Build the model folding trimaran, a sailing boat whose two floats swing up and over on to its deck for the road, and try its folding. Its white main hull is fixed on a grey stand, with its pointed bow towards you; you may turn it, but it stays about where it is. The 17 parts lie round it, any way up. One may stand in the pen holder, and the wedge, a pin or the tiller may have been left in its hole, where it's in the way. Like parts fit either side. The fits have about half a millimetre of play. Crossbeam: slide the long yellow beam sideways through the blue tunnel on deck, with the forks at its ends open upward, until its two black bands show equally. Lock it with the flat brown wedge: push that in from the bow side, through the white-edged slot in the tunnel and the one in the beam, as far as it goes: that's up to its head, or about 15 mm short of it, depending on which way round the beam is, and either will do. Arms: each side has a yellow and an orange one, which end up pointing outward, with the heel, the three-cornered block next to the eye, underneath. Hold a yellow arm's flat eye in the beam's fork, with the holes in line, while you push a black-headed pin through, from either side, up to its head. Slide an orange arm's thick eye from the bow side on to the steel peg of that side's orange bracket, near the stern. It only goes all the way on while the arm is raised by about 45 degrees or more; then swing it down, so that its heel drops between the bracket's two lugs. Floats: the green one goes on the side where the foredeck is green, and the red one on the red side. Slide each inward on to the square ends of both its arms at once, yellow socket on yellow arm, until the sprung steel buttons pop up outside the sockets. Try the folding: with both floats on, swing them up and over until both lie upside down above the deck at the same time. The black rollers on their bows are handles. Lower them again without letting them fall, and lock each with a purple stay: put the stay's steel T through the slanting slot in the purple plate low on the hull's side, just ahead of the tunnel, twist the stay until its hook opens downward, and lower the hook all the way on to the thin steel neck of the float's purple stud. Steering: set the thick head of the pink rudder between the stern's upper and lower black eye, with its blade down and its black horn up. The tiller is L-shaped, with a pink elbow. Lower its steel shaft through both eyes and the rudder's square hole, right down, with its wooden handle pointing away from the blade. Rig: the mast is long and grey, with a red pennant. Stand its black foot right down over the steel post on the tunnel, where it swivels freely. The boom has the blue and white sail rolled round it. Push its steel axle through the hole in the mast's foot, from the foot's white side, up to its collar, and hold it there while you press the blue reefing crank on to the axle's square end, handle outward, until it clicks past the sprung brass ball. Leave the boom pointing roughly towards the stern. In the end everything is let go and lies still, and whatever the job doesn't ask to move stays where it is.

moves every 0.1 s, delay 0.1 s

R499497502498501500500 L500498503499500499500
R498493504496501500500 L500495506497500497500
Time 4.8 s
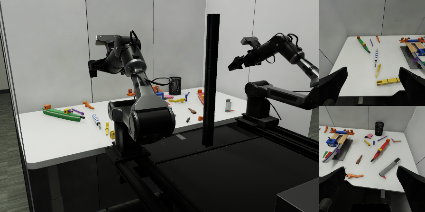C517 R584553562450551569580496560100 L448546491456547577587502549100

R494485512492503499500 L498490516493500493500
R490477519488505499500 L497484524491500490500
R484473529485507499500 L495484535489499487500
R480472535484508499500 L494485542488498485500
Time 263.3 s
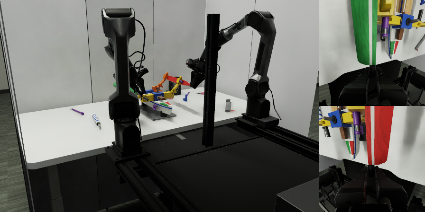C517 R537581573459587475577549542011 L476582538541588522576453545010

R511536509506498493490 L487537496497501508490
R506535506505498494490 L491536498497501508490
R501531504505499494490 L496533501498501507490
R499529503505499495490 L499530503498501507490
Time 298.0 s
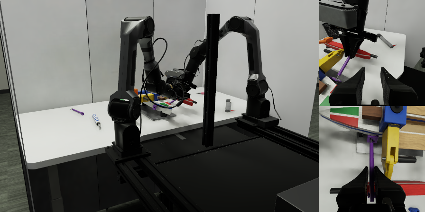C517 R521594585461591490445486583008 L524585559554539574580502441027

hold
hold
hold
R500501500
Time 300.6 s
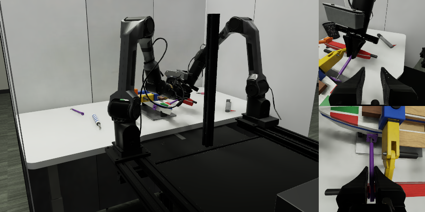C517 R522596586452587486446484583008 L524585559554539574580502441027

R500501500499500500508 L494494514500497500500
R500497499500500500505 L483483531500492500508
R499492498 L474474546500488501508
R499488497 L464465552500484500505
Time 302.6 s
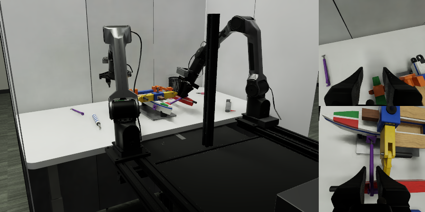C517 R522593586452587486447484583016 L430584598479580557594501534035

L431529466479476489500
L436528460479476488500
L440526456480476487500
L456528463485481489500
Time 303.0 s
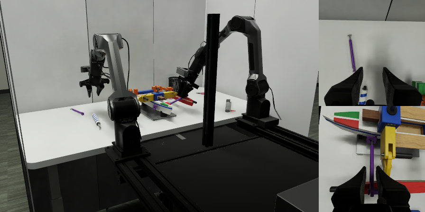C517 R522593586452587486447484583016 L404596584476593528580503560035

L470530473489486491500
L487526487494492494500
L497520496497496496500
L502509501499498497500
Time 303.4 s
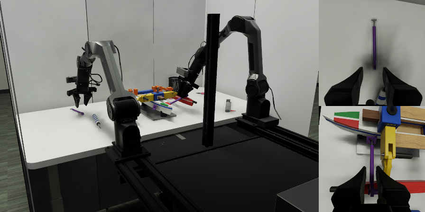C517 R522593586452587486447484583016 L398605578479596518575504566035

L503501503
L502496503
L502495502
L503496502
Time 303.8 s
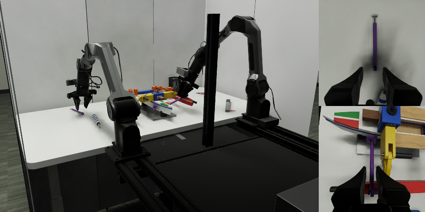C517 R522593586452587486447484583016 L398606578480596518575503566035

L502495502
L502496502
L503496502
L503496501
L503496501
L503496501
L503496501
L503496501
L502497501
L502497501
L501497500
L501498500
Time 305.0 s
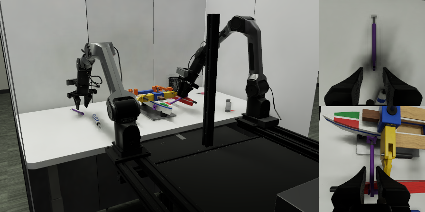C517 R522593586452587486447484583016 L398606578481596518574502567035

L501498500
L501498500
L501498500
L501498500
L501498500
L501498500
L501498500
L501498500
L500498500
L500498501
L500498501
L500501501
L500504501
L500510503
L499515504
L499516504
L499516505
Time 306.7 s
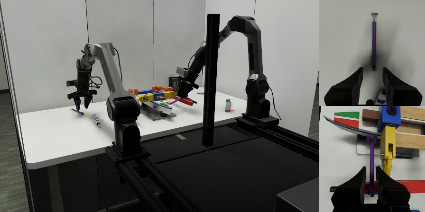C517 R522593586452587486447484583016 L398608578481597517574502568035

L498513505
L498513505
L498511504
L498511505
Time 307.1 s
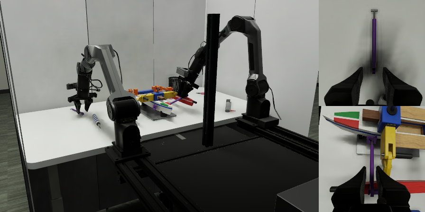C517 R522593586452587486447484583016 L398611579481597517574502568035

L498511504
L498510504
L498507504502500501464
L498505503502500501464
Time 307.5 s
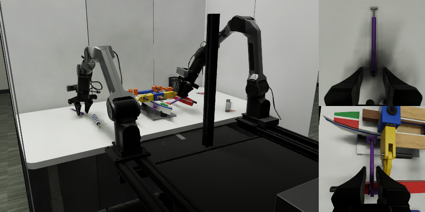C517 R522593586452587486447484583016 L398613579481597517574502568021

L499504503501500501479
L499504501501500501495
L499504501500501501495
L500505501500501501495
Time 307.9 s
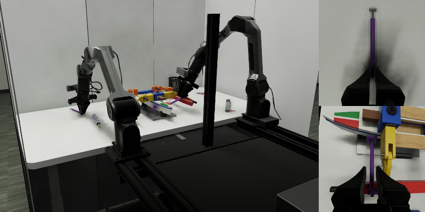C517 R522593586452587486447484583016 L398613580481596518573502568006

L500504501
L500504501
L500504501
L500504501
L499504501
L500504501
L500504500
L500504500
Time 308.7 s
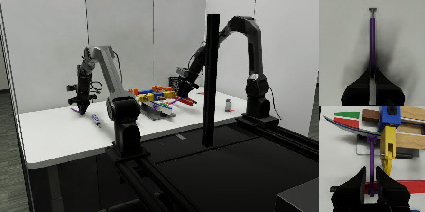C517 R522593586452587486447484583016 L398613580481596519573501568006

L500504500
L500504499
L500504499
L500504499
L500504500
L500504499
L500504499
L500504499
L501504499
L501504499
L500504499
L501504499
L501504499
L501504499
L501504499
L501504499
L501504499
R501492498 L500499498
R502484496499499499500 L500494496498500499495
R494469493495504503513 L498481498498506503495
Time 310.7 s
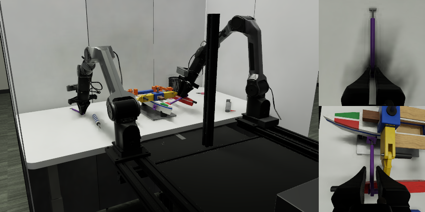C517 R522591585452587486447484583016 L398613580480596519574501568006

R486458491490509507513 L495469500498511507495
R471446493483517516507 L490458509500521516495
R458438496477523524500 L487451519503529524495
R454431501474526528500 L488448526505535528495
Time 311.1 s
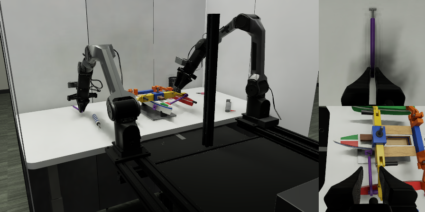C517 R512573583436574482465492593028 L395605583471593523586515549006

R454426505472526530500 L490450529506537530495
R464431508475521527500 L495449530505536531495
R472438510478518524500 L498448530505536531495
R482454510484512518500 L505446530505536531495
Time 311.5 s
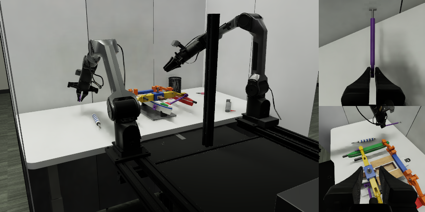C517 R501555584416551483486509599028 L394594591458582539591538518006

R489467509489509513500 L509445530505536531495
R495482507494505507500 L514444529505536532495
R498490505497503504500 L519444528505535532495
R500495504498502502500 L525445526504535533495
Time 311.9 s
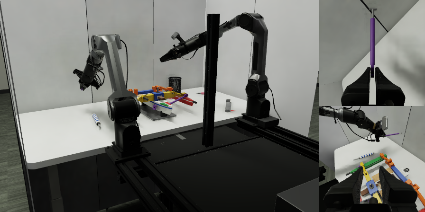C517 R498547586410541485491516598028 L399581601455566560574565484006

R500496504 L529445524504534533495
R500496504 L534447522505534533495
R501496504 L538448520505534532495
R501497504 L543450516506534533495
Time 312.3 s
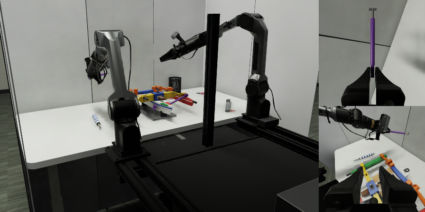C517 R498547586410541485491517598028 L410568609462550578537585463006

R501497504 L546451513506534533495
R500497503 L551453509507533533495
R500497503 L554455506508533533495
R500497503 L557458502509533533495
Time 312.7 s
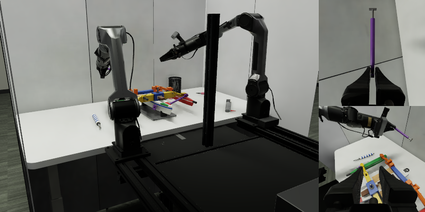C517 R498547586410541485491517598028 L427558613481537591490591461006

R500497503 L558460499509532531495
R500497503 L561463493510532532495
R501497503 L563466489510533532495
R501498503 L564470483512533531495
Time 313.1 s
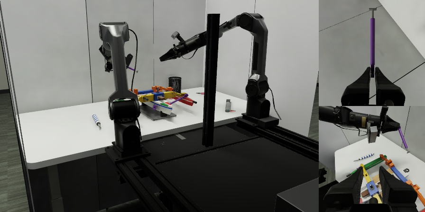C517 R498547586410540486492517598028 L447550612506528596448583479006

R501499502 L565472479512533530495
L564475473513533529495
L564478469514534529495
L562482464515534527495
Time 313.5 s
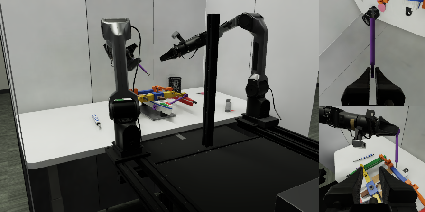C517 R498547587410540486492517598028 L472546602539524589422560518006

L559485461515533526495
L549487463514528522495
L540488467513524518495
L527490475510517513495
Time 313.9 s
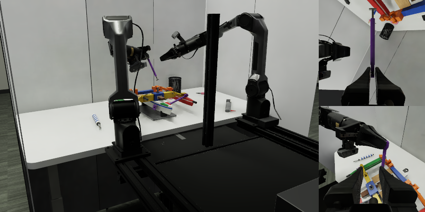C517 R498547587409540486493518598028 L487545592559525577421540547006

L519490481508512509495
L509490489506506505495
L504490494505503503495
L500489497504501502495
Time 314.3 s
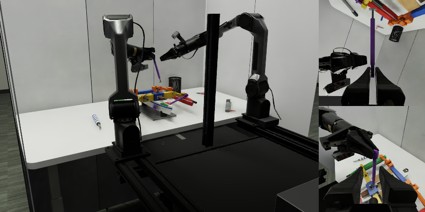C517 R498547587409540486493518598028 L492545588565526571424533557006

L500489498504500501495
L499489498504500501495
L499489499503500501495
L499488499503500501495
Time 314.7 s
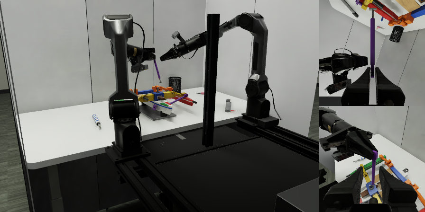C517 R498547587409540486493518598028 L492546587565527571425532557006

L499488499503499500495
L499488500504499500495
L499487500504499500495
L499488500503499500495
L499487500503499500495
L498487500503499500495
L498487500504499500495
L498487500504499500495
L498488500504499500495
L498488500503499500495
L498487500503499500495
L498487500503499500495
L498487500503499500495
L498487500503499500495
L498487500503499500495
L498487500504499500495
L498487500504499500495
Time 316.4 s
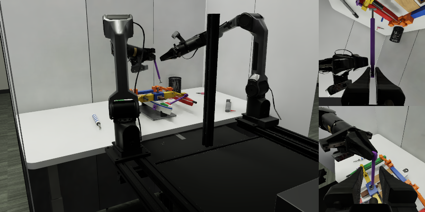C517 R498547587409540486493518598028 L492545587565527571425531558006

L498489500503499500495
L499493501
L499496501
L499496501
L499496501
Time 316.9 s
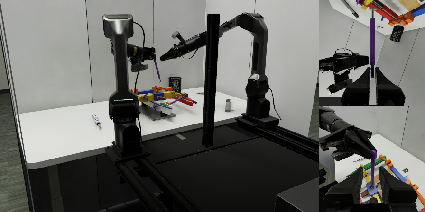C517 R498547587409540486493518598028 L492545587565527571425531558006

L499495501
L499495501
L499495501
L499495501
L499495501
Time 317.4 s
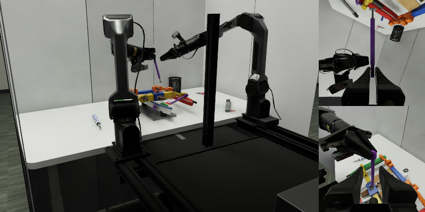C517 R498547587409540486493518598028 L492545587565526571425531558006

L499495501
L499496500
L499497500
L499496500
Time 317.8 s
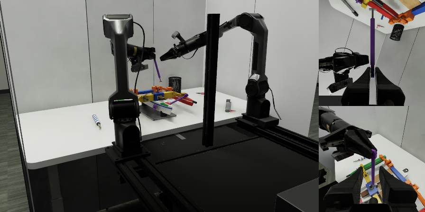C517 R498547587409540486493518598028 L492544587565525571424531558006

L499493500
L499493500
L499494501
L498496501
L498496501
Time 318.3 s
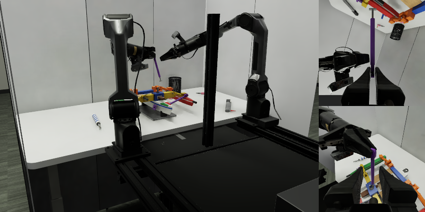C517 R498547587409540486493518598028 L492543587565525572424531558006

L498496501
L498496501
L499496501
L499496501
L499497501
L499498501
L499498500
L499498500
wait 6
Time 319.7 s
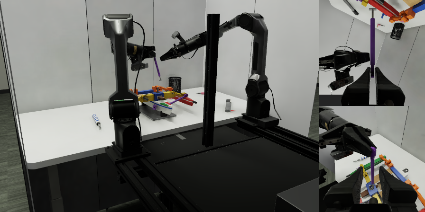C517 R498546587409540486492517598028 L492543587565525572424530558006

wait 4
R494502500
R489505500
R486507499500500501500
R485510499
R486511500
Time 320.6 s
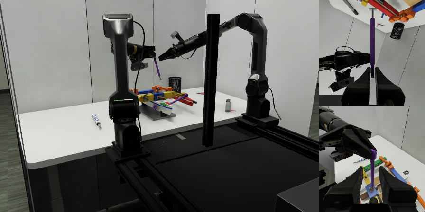C517 R495547587409538486492517598028 L492543587565525572424530558006

R487510501
R491508501
R491508500
R490508499
